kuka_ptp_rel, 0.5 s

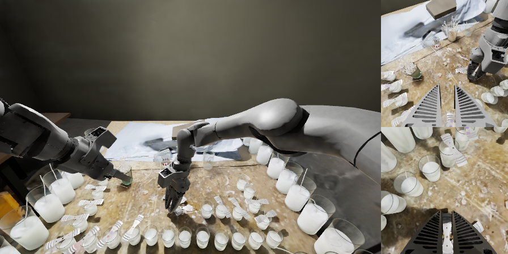R joints 39 3 -133 -54 48 8 57, 452 105 35, -25 25 -94, 73 69 -1, 21. L joints 56 82 -21 -128 -117 75 27, 446 262 236, 44 -25 -87, -49 -87 0, 32. Base. Camera 47 25 678, 87 -1 -50, -1 -100 1

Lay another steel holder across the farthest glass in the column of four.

R: PTP_REL {A1 4.11, A2 -1.68, A3 0.60, A4 -5.04, A5 1.30, A6 -1.78, A7 0.08}
R: GRIP(20.2)
L: GRIP(32.8)
